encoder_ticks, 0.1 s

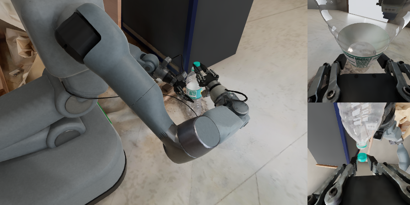R joints -35 41 -21 65 -111 -31 72, 473 -138 402, 19 97 12, -98 19 0, 28. L joints 37 -68 34 -74 -36 4 17, 471 -169 216, 38 -85 -36, -88 -45 15, 77. Camera -120 -661 993, 38 56 -74, 83 -56 0
1645,2511,1805,2791,783,1701,2872,28,2470,1269,2432,1205,1640,2088,2238,77

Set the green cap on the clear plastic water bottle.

1642,2509,1806,2794,782,1698,2868,0,2471,1267,2430,1206,1635,2086,2239,35
